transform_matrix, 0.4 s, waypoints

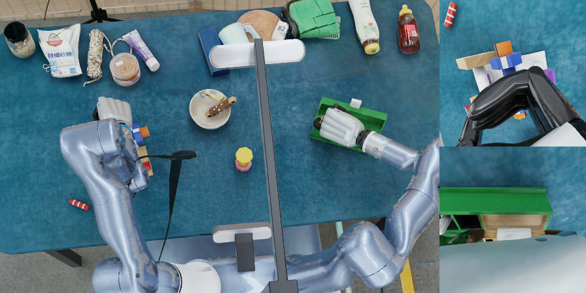R 425 -300 80, 42 -15 -90, 36 93 1, 83, tips -10 78 133, -22 146 146, -25 79 89, -39 79 74, -58 82 68. L 432 306 138, -7 15 -99, 100 0 -7, 33, tips 4 94 123, 24 121 145, 24 77 86, 39 75 74, 56 75 66. Camera -133 70 1474, 35 -3 -94, -8 -100 0
right matrix: -0.835 0.357 0.418 0.425 0.323 0.934 -0.152 -0.300 -0.445 0.008 -0.896 0.080; gripper: 0.083; thumb: -0.010 0.078 0.133; index: -0.022 0.146 0.146; middle: -0.025 0.079 0.089; ring: -0.039 0.079 0.074; little: -0.058 0.082 0.068
left matrix: 0.010 0.998 -0.069 0.432 0.989 0.000 0.146 0.306 0.146 -0.069 -0.987 0.138; gripper: 0.033; thumb: 0.004 0.094 0.123; index: 0.024 0.121 0.145; middle: 0.024 0.077 0.086; ring: 0.039 0.075 0.074; little: 0.056 0.075 0.066

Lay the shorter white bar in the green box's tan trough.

right matrix: -0.836 0.357 0.417 0.424 0.324 0.934 -0.149 -0.300 -0.443 0.011 -0.896 0.067; gripper: 0.037; thumb: -0.010 0.077 0.134
left matrix: 0.010 0.998 -0.069 0.432 0.989 0.001 0.146 0.306 0.146 -0.069 -0.987 0.139; gripper: 0.039; thumb: 0.003 0.095 0.122
